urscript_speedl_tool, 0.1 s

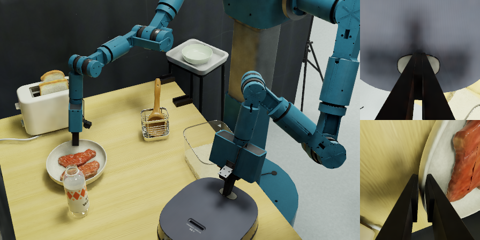R -380 1112 1265, -9 96 -26, 18 -24 -95, 8. L 132 953 879, -18 96 -22, -76 1 65, 0. Base. Head -3 53. Camera 1170, 0 62 78, 100 0 0

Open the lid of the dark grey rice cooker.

speedl(in_tool([0.000, 0.000, 0.000, 0.00, 0.00, 0.00]), a=5) # right
rq_move(255) # right
speedl(in_tool([-0.002, 0.000, 0.005, 0.00, 0.00, 0.00]), a=5) # left
rq_move(255) # left
set_base([0.000, 0.000, 0.00])
set_head([0.00, 0.00])
